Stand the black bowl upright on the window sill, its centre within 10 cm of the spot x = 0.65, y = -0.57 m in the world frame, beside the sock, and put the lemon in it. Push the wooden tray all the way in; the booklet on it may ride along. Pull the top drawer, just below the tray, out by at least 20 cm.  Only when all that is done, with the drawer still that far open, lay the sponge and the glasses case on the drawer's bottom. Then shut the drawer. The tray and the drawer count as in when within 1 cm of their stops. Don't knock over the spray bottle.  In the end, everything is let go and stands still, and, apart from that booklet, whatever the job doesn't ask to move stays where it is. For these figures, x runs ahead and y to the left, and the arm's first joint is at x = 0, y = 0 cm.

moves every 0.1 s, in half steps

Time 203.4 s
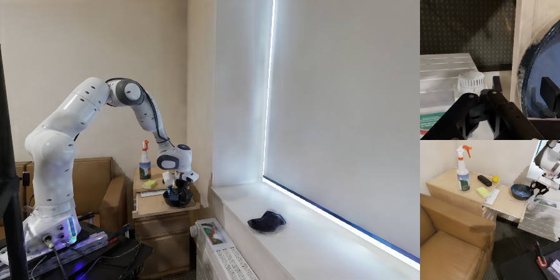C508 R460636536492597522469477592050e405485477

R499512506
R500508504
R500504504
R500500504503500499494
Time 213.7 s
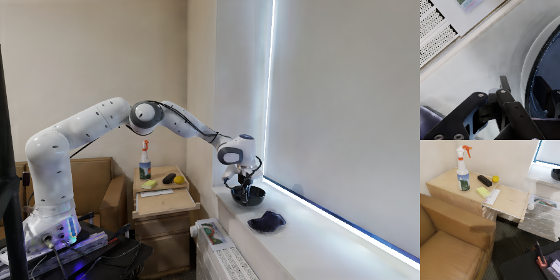C508 R547617498505598518533481593039e433512462

R504482505504500497508
R504482505
R503486504
R501490503
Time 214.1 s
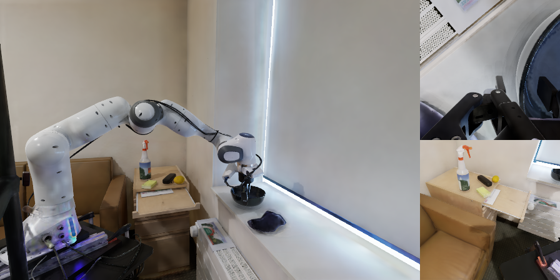C508 R548615499506598519532480593044e433511462

hold
hold
R497504498
R497504498
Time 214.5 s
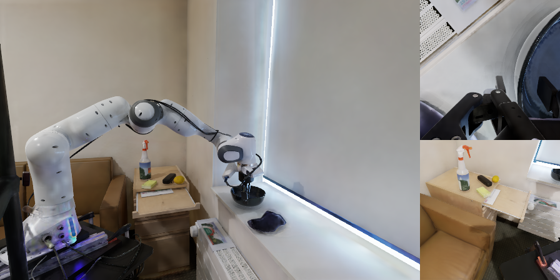C508 R548615499506598519532480592044e433511462

hold
hold
hold
hold
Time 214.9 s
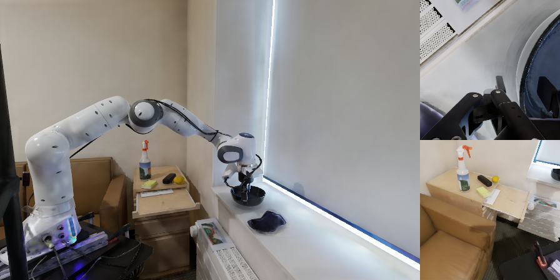C508 R547615499506598520532479592044e433510462

hold
hold
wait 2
R498466495
R497432489
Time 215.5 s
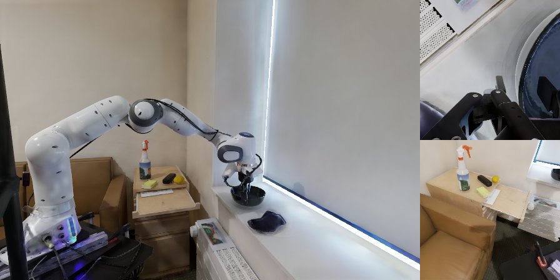C508 R548613499507598520532479592044e432509462

R471406502498496499540
R442392514498494499540
R416420531496490500540
R403454542494490499534
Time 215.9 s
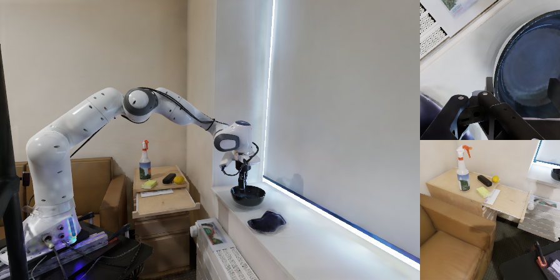C508 R543599504508597524529475592069e427498462

R402484544492490498525
R424500526490492497516
R429504525490492497507
R434500525491492495500
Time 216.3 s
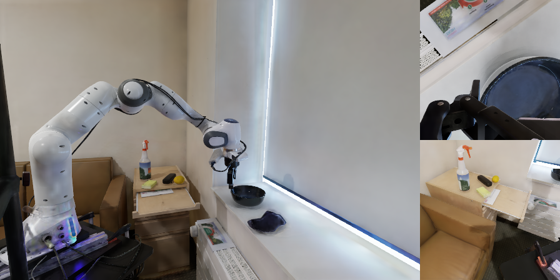C508 R530599512507597523525476594090e420490466

R431496533492492493500
R444492526494494494500
R441490531494492494500
R439490535494492494500
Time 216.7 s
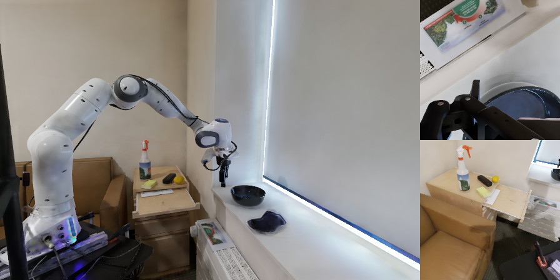C508 R521599520508597523520476595090e414485468

R435490542495492493500
R447492534497494494500
R446492536496494495500
R443490537496494495500
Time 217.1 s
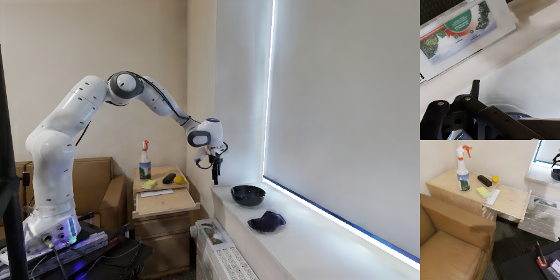C508 R511599527509597524515475596090e409482470

R440490542495494493500
R451490535495496493500
R449492538497496494500
R447492541497496494500
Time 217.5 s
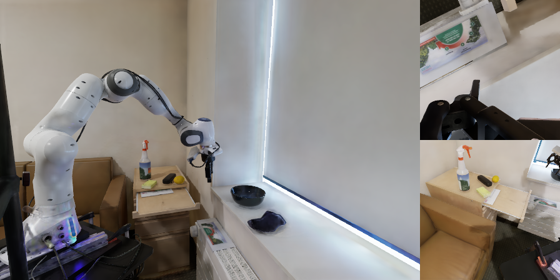C508 R501599535510596524509475596090e404479471

R443492548497496494500
R455492539496498495500
R455492544497498494500
R456494546497498494500
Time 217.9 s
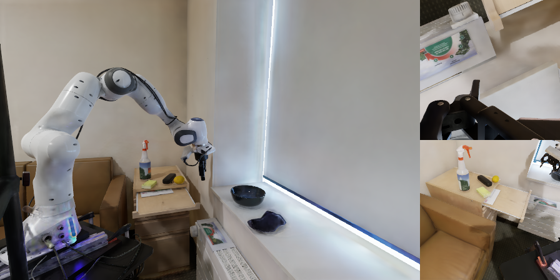C508 R492599543511596525504475597090e399477473

R450496552496496491500
R461496545497498494500
R461496549497496494500
R462498552498496492500
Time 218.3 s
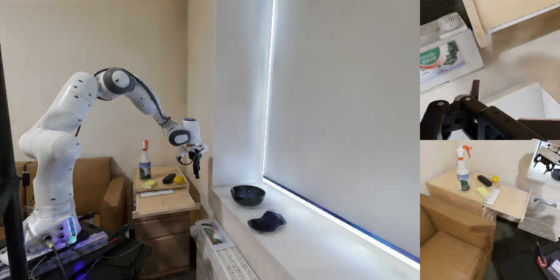C508 R483599551512596525499475597090e395477475

R458498559496496491500
R466500549498498492500
R465502554498496492500
R468506558498496492500
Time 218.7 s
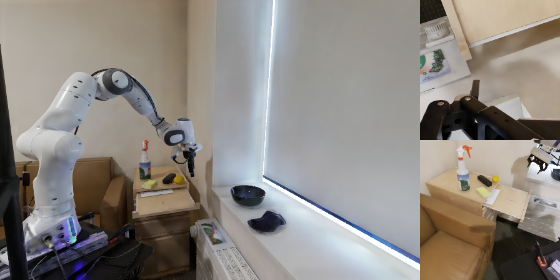C508 R474599560513596526494475597090e392477477

R466508566496494491500
R477510558496496491500
R478514563497496489500
R481518572497494489500
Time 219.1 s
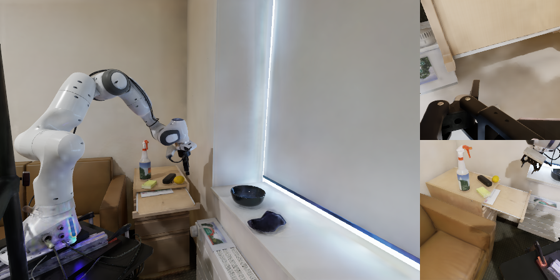C508 R466600568514595526488475596090e388477480

R478522581497494489500
R489520574497496489500
R488522578497496489500
R488524583498494487500
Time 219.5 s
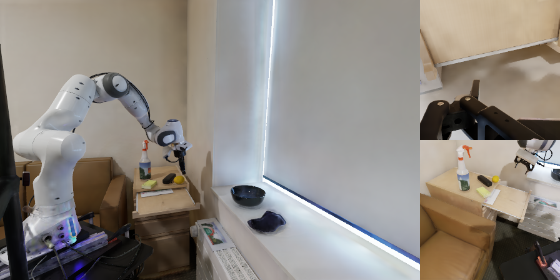C508 R459602577515595527482476595090e385480483

R486524591498492487500
R493522578498494487500
R491524582498494487500
R490526588498494487500
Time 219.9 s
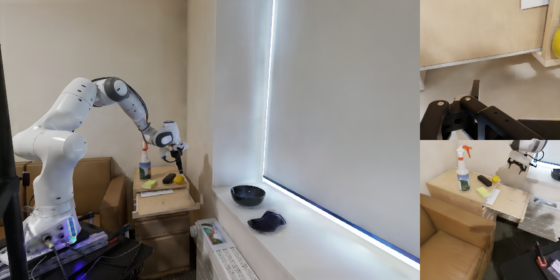C508 R452604587516595528475477594090e383484488

R484526594498492487500
R491524582500494488500
R490526584498494487500
R489526585498494487500
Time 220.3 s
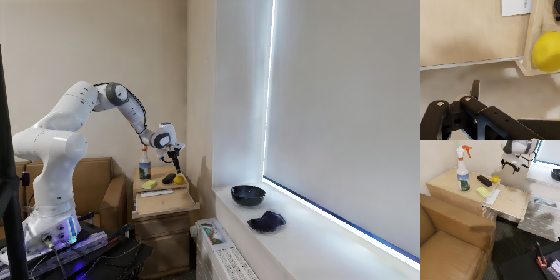C508 R446606597518594529469477592090e381489492

R488524587498494487500
R488524583497494489500
R499520559496498491500
R504520550496498491500
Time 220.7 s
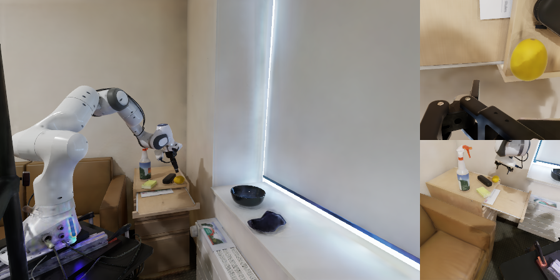C508 R441608606519593531464477590090e379495496

R507516545496500491500
R506514542495500493500
R505514540495500493500
R506514535495500493500
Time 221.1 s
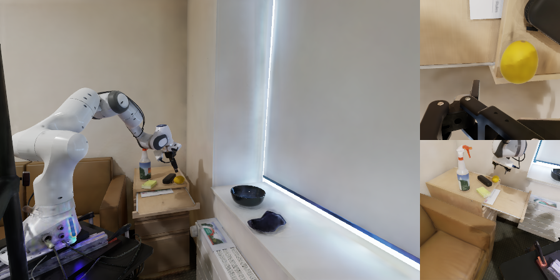C508 R440609610519593532461478589090e378498498

R508514532495502493500
R509514530495502493500
R509514530495502493500
R507512529493502492500
